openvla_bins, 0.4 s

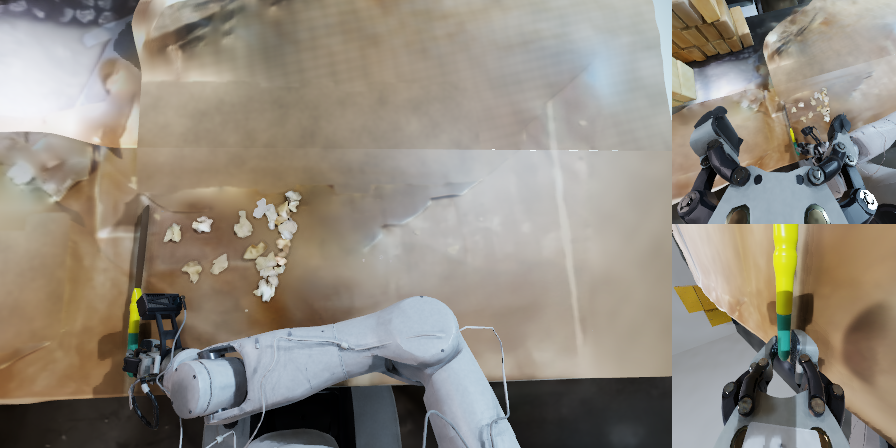R -370 241 790, -77 -1 64, 63 12 77, 17. L -379 11 367, 16 -65 74, 97 26 2, 120. Camera 877, 8 -19 -98

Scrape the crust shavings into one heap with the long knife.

167 128 132 126 127 123 0 128 128 128 128 128 128 255
